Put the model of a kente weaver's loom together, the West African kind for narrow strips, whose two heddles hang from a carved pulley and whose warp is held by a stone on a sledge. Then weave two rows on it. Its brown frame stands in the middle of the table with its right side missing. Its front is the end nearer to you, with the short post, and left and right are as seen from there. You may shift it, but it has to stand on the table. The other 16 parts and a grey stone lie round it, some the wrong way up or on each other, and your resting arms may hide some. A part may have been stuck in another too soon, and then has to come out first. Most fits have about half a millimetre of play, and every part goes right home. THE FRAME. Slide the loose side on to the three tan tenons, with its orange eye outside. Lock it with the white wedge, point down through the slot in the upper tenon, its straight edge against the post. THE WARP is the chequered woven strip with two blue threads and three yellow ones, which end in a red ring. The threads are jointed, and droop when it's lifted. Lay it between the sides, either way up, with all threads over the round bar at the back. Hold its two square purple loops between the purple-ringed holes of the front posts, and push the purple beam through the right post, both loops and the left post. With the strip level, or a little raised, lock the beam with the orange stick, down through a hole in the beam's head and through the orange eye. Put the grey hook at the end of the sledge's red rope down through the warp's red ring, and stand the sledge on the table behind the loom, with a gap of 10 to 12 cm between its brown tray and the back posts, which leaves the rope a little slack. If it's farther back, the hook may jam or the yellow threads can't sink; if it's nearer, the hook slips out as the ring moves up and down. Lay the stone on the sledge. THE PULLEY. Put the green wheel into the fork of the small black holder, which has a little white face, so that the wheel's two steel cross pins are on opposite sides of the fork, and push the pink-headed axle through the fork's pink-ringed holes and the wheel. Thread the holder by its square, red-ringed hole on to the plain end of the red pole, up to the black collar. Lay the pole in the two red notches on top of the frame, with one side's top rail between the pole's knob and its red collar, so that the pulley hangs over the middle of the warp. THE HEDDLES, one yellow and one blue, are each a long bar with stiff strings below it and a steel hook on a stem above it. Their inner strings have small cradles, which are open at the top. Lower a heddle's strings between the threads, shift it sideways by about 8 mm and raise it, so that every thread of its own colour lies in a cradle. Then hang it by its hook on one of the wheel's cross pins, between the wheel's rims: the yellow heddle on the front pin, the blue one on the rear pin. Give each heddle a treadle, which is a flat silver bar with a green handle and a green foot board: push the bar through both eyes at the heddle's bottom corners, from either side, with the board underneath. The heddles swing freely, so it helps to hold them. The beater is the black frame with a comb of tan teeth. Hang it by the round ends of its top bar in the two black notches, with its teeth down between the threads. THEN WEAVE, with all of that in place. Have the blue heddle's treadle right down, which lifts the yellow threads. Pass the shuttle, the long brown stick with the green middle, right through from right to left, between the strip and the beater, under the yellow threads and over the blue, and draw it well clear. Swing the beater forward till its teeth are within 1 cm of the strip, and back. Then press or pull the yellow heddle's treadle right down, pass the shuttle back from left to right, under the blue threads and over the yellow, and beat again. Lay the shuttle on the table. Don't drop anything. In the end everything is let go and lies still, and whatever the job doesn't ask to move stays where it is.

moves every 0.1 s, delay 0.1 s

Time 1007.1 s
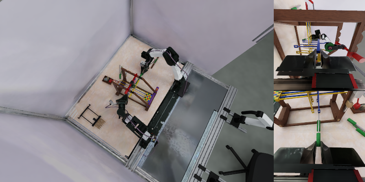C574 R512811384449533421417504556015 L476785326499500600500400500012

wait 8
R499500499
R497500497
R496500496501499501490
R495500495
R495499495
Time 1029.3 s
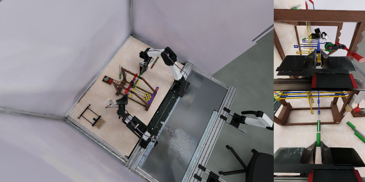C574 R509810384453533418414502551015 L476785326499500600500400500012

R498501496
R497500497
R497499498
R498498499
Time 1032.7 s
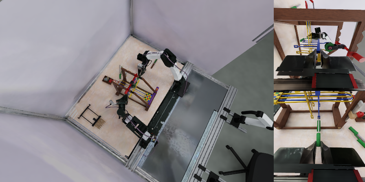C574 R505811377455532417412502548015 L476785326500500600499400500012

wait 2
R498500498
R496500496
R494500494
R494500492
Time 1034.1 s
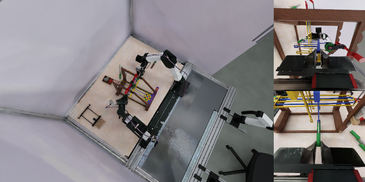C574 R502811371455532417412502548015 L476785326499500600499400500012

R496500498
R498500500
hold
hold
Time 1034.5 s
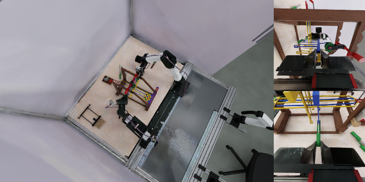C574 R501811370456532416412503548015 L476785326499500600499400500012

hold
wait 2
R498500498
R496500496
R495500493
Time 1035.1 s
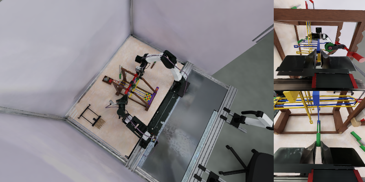C574 R501811370455532417412503548015 L476785326499500600499400500012

R494500492
R493500492
R493500492
R495501494
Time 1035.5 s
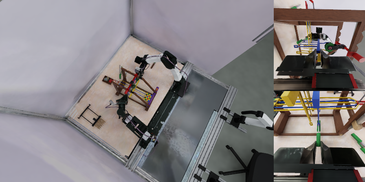C574 R500811368456532416412503548015 L476785326499500600499400500012

R495501495
R494501495
R495500496
R496500498
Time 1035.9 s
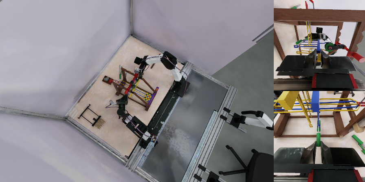C574 R499811366456532416412503548015 L476785326499500600499400500012

R497501500
R498501501
R498501501
R498501501
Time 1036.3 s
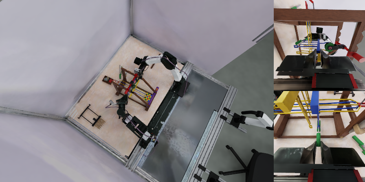C574 R498811365456532416412504548015 L476785326499500600499400500012

R498500501
R498500501
R499500501
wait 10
R499501499
R498501498
R497501496
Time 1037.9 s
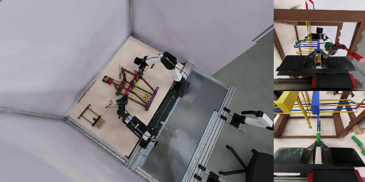C574 R498810365455532416412503548015 L476785326499500600500400500012

R497501495
R497501495
R497501496
R497502496
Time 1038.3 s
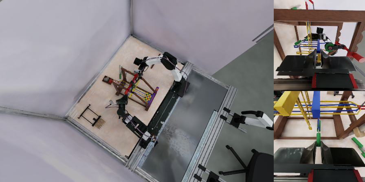C574 R497810363456532416412502547015 L476785326499500600500400500012

R497502495
R498502497
R499502499
hold
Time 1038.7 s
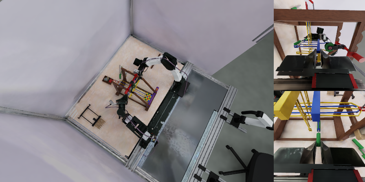C574 R496810362456532416412502547015 L476785326499500600500400500012

hold
hold
hold
hold
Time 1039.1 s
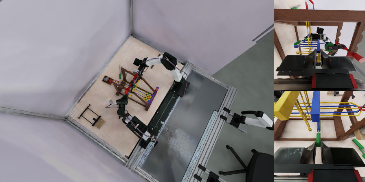C574 R496810362455532416412502548015 L476785326499500600500400500012

hold
R499502498
R498501496
R497501495
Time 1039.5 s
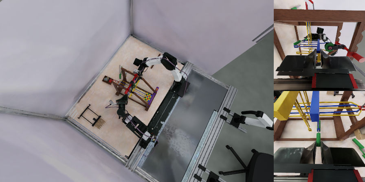C574 R496811362455532416412503548015 L476785326499500600500400500012

R496501494
R496501494
R497501494
R498501496
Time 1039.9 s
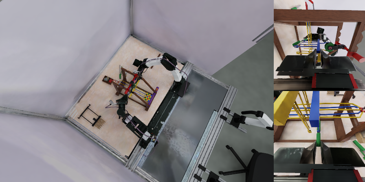C574 R495811360456532416412503548015 L476785326499500600500400500012

R499501498
hold
hold
hold
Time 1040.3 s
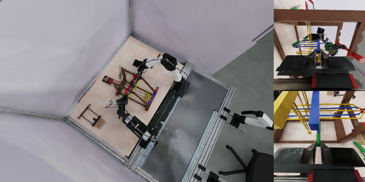C574 R495811359455532416412503548015 L476785326499500600500400500012

R499501499
R499501498
R499501498
R499501498
R499501498
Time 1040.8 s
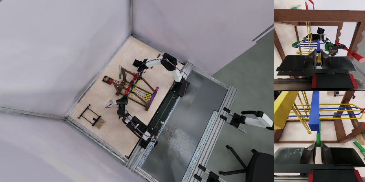C574 R495811359455532417412503548015 L476785326499500600500400500012

R499501498
hold
R499501498
hold
R499501499
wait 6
R500501500500499500515
R500501500500499500515
R500501500500499500514
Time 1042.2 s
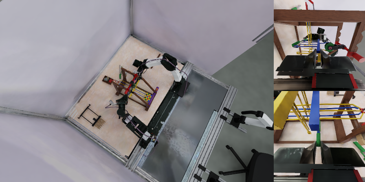C574 R494811359455532417412502548021 L476785326499500600500400500012

R500500502
R500500505
R500500506
R499500506
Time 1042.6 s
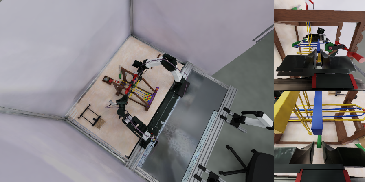C574 R495811357457533416412503547028 L476785326499500600500400500012

R499501506
R499501506
R499501506
R499501505
R499501506
R499501506
R499501506
R499501506
R499501506
R499501504
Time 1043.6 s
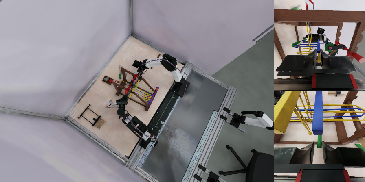C574 R495811357457533416412503547028 L476785326499500600500400500012

R499501502
R500502502
R500502502
R500502502
R500502502
R500502502
R500502502
R500502501
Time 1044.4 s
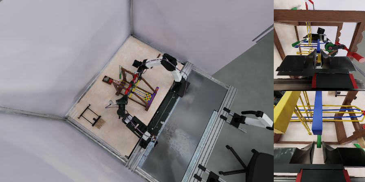C574 R494810358456533416412502547028 L476785326499500600500400500012

hold
R500502499
R500502499
R500502499
R506501512499500499540
R512500524499500499540
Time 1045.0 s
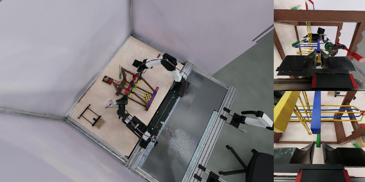C574 R494810358456533416412501547034 L476785326499500600500400500012

R515499535499502499540
R517499538498503498519
R512499535498504497514
R504499534498505497500
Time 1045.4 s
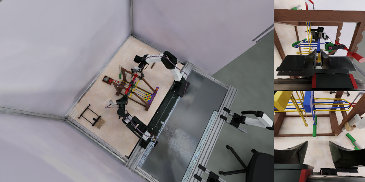C574 R496809371452534419414500551083 L476785326499500600500400500012

R499499532498506497500
R494500534498509496500 L500500501
R490501536498512496500 L499500502
R486502538499514495500 L499501502500500501490
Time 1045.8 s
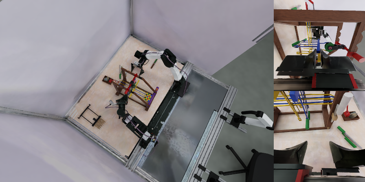C574 R494808384446534423418499558085 L476785326499500600500400500012

R489503527499511495500 L498501502
R483503529500513495500 L498502501
R480504532501516495500 L498502501
R479505532501516495500 L499502501
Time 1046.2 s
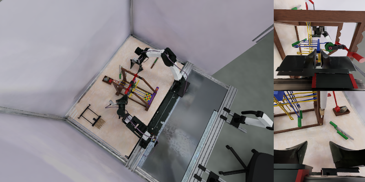C574 R491807393438535430425502567085 L476785326499500600499400500012

R476505534502520496500 L499503501
R473506534502523496500 L500503501
R471508528503526495500 L500504500
R471511521503528495500 L501504500
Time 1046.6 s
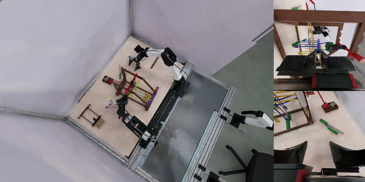C574 R484808402429539442438503578085 L476786326499500600499400500012

R470511515503529495500 L501504500
R467506509504529497500 L502505499
R464500504505528499500 L503506499
R466497503505526500500 L503506498
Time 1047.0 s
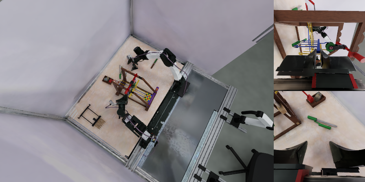C574 R479814406421545459456506590085 L476786326499499600500400499012

R471495505504523501500 L504506498
R480493507504518502500 L504506498
R484495506503516502500 L504507498
R486497505503514501500 L504507498
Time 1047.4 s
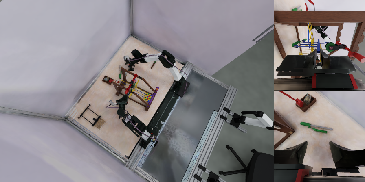C574 R471814406416549477475503597085 L476786326499499600501400499012

R485498501502513501500 L504507498
R485499499502511501500 L505507497
R484498499503511502500 L505508497
R483498501503511502500 L505507498
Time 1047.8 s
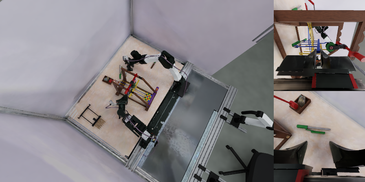C574 R469815407415551485485503599085 L476787326499499600501400499012

R485498502503510502500 L503505499
R487497502502507503500 L503504499
R489495502502505504500 L503504499
R489492503502504504500 L503504499
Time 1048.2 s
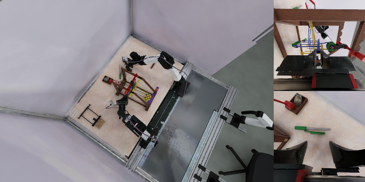C574 R468816406416553491490502600085 L476787326499499600500400499012

R489492502502504504500 L502504499
R489492501503503504500 L502504499
R490493501502503504500 L502503500
R490494500502503504500 L502503500
